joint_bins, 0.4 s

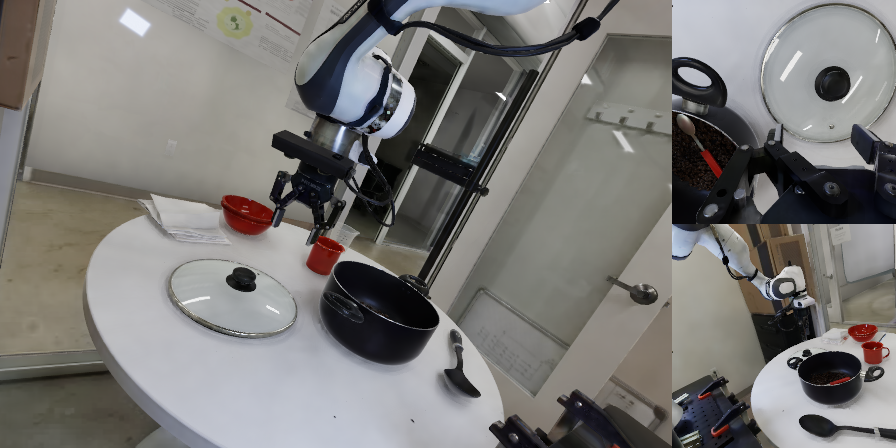R joints 29 48 -23 -99 28 140 46, 653 90 159, -1 1 -100, 82 57 0, 72. Camera 142 458 369, 72 -65 -24, -53 -75 40

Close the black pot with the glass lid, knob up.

134 140 128 143 128 125 146 210
